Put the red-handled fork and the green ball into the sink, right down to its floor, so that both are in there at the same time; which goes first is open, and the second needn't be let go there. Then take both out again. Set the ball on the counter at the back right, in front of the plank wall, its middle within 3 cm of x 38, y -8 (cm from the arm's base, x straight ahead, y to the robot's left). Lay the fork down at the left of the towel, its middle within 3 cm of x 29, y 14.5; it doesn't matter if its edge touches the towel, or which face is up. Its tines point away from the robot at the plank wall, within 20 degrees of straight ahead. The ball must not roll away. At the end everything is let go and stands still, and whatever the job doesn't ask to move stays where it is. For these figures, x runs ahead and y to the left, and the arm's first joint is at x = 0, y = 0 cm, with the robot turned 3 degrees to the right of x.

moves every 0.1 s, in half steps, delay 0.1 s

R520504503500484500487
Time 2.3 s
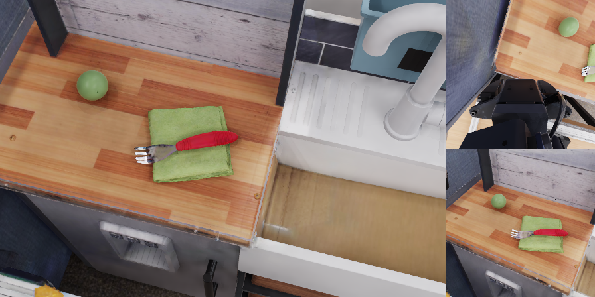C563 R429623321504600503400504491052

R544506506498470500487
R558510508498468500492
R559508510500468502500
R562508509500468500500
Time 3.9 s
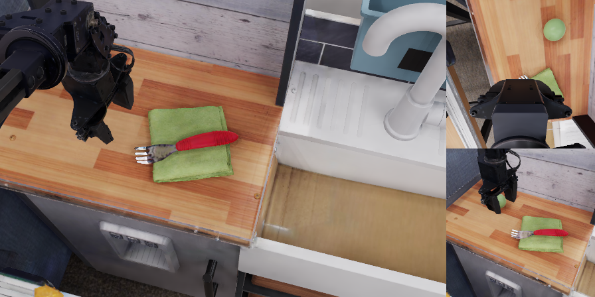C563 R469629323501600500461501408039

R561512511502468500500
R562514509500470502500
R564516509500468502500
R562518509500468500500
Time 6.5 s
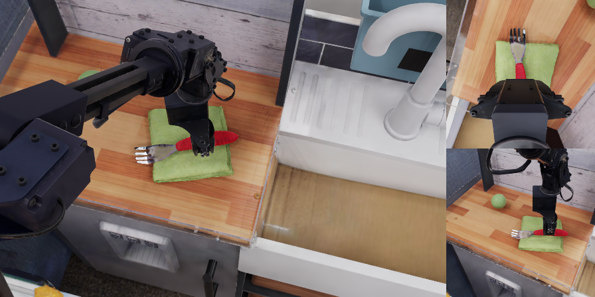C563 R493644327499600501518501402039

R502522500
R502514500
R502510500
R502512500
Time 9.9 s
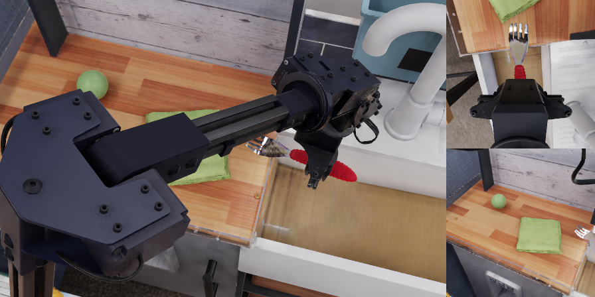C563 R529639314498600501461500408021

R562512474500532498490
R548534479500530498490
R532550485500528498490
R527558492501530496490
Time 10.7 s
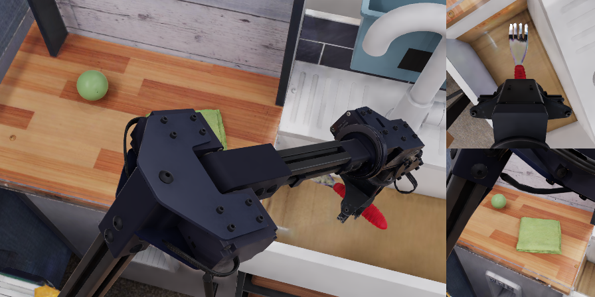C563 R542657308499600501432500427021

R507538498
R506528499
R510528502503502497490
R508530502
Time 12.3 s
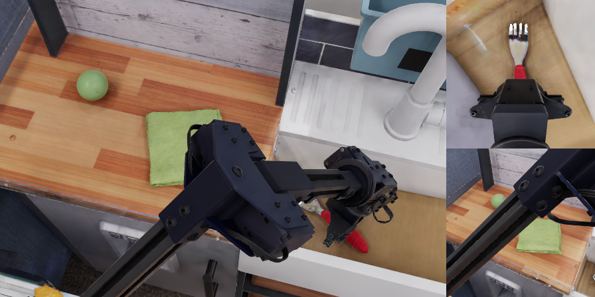C563 R542677307497600500431498428021

R509492504
R511492505
R507494504
R506496501
R504496501
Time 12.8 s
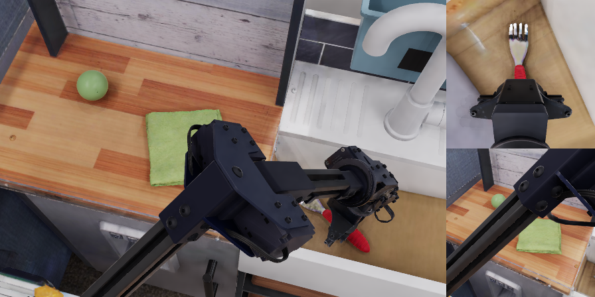C563 R542677307498600500431499428021

R502496500
hold
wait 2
R500500500500500500515
R500500500500500500515
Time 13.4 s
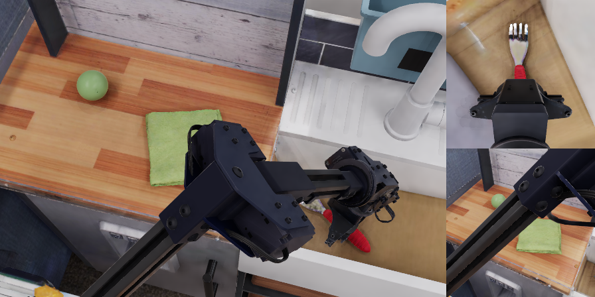C563 R542677307499600501431500428021

R500500500500500500513
hold
hold
hold
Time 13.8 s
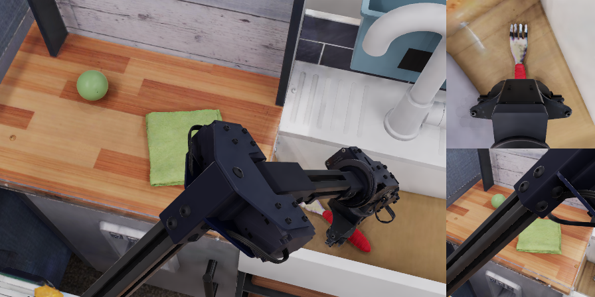C563 R542677307499600501431500428034

hold
R500474502
R500448502
R498412501500500500517
R493390502500500500517
R485382505500502500510
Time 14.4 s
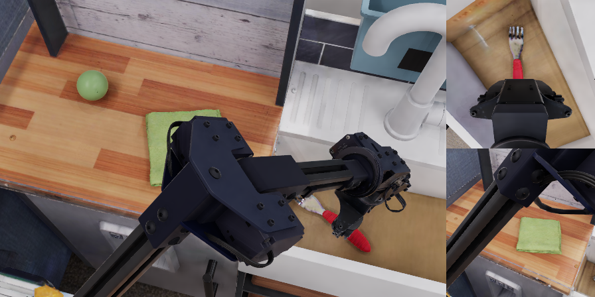C563 R543666308500600502431501428046

R480380507498504500500
R466386514498506500500
R456390520500508500500
R441408531500504500500
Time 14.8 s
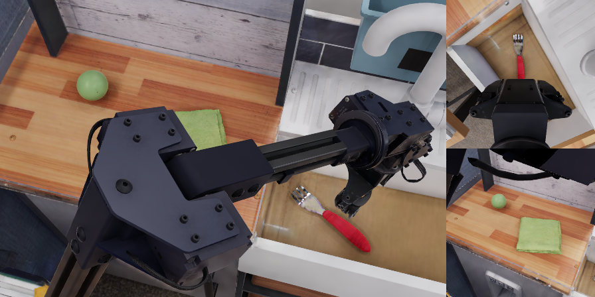C563 R540643309500600502426501433051

R434426534500504500500
R429452532498502501500
R427468532498502501500
R424484533498502501500
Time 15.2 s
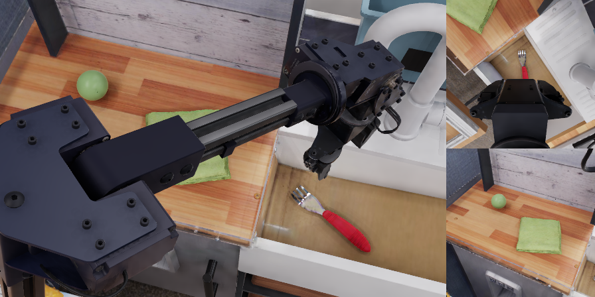C563 R529630314500600503422502437051

R422490533498500501500
R423498531498500501500
R424498533498502501500
R424500533498502501500
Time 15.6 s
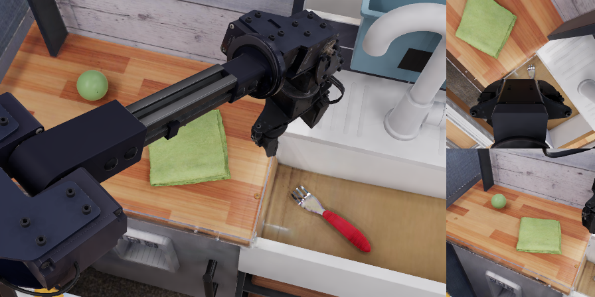C563 R515629320499600501419500441051

R424500533498500500500
R424500533498500500500
R425500531500502500500
R425500531
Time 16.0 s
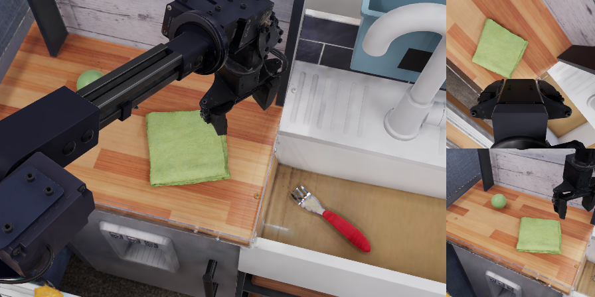C563 R502628326498600501417499445051

R425500531498500500500
R425500531498502500500
R423502529498500500500
R423502529498500500500
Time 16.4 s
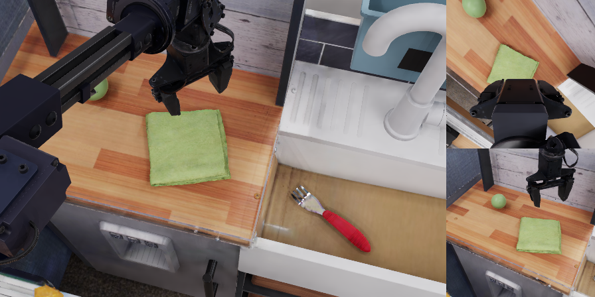C563 R489628332498600501414499448051

R423500531500500498500
R425500529500500500500
R424500533500500500500
R427502532499502498500
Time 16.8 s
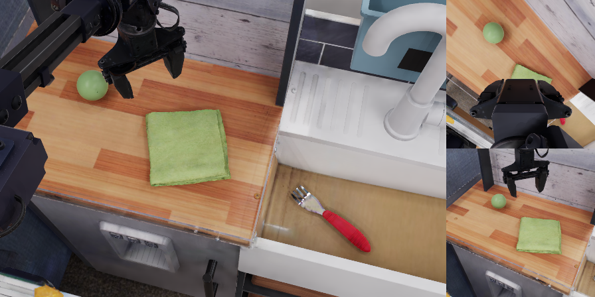C563 R476628338499600502412500452051

R425508529496502499500
R425512529
R428512526498500500500
R450510513
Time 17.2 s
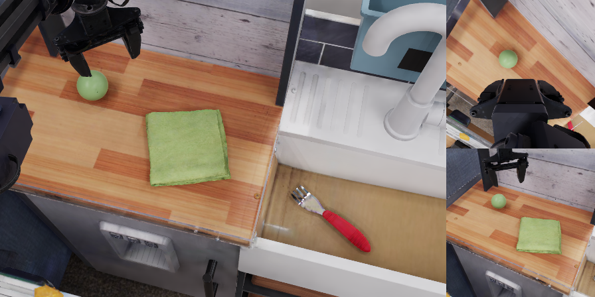C563 R463628345498600503410500456051

R463520508
R469528509496502499500
R467530509
R476520507
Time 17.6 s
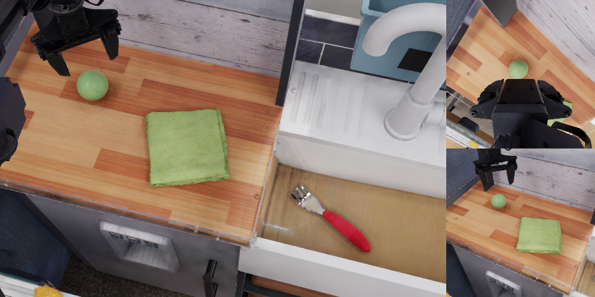C563 R456632347498600501409499458051

R485518503
R491520502
R494522499
R493522496
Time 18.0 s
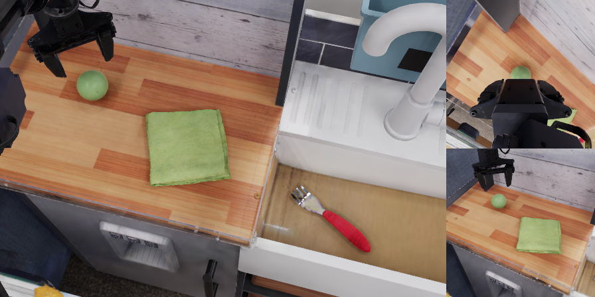C563 R455634348498600502410499457051

R493522496
R493522494
R493522494
R493516494
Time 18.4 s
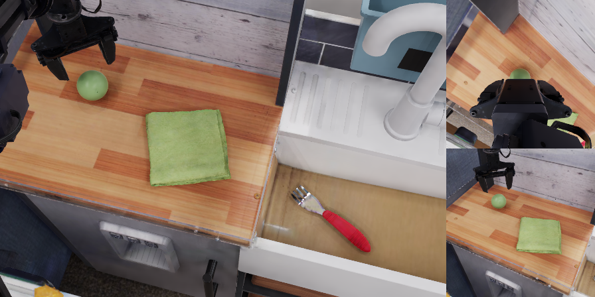C563 R455637349498600503409500457051

R493510494
R493508494
R493508494
R493508494
R493506494
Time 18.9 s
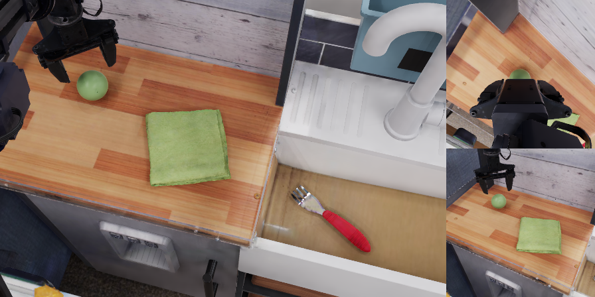C563 R455638349498600502410499457051

R495506495
R497504497
hold
hold
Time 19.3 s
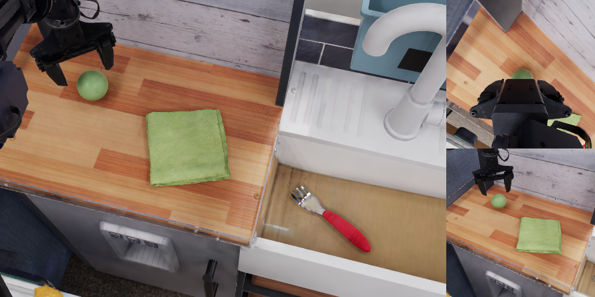C563 R454639348498600501410499457051

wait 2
R506516499
R513528499
R515532495
R513520497
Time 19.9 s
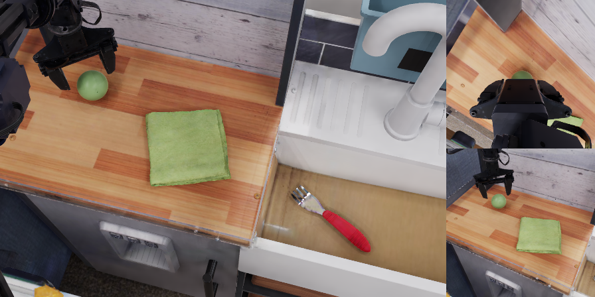C563 R454642348499600502410500457051

R511516498
R510518500
R509518498
R509516498
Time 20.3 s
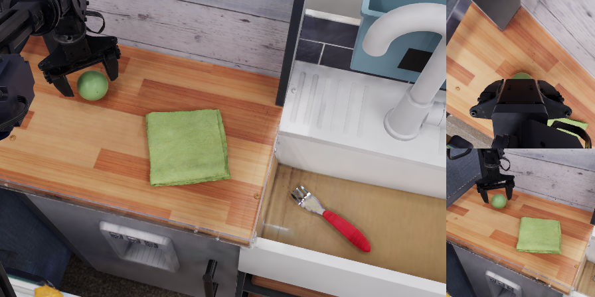C563 R454646348499600502410500457051

R509516498
R508516500
R508512500
R508508500
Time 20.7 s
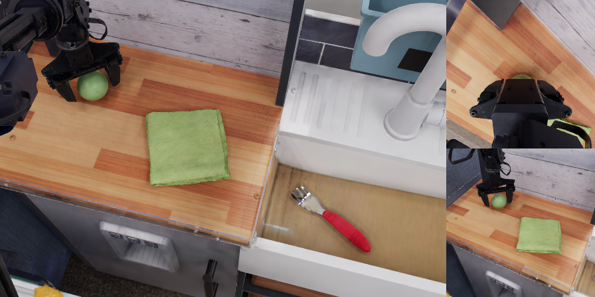C563 R454649348499600501410500457051

R508504500500500500474
R508502500500500500474
R508500500500500500485
R508500500500500500485
